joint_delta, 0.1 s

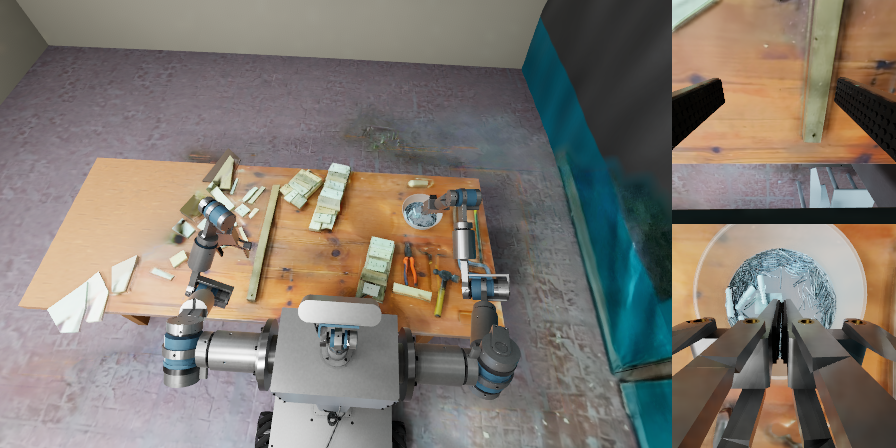R joints 156 -74 -108 -51 25 89 2, 701 -352 76, 42 2 -91, 3 -100 -1, 1. L joints -122 -78 108 -117 -32 141 -36, 412 412 136, 1 0 -100, 1 -100 0, 93. Camera -159 -1 1385, 51 2 -86, 6 -100 1

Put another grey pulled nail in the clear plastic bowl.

R488491521516482486479499 L497501499504499498502500
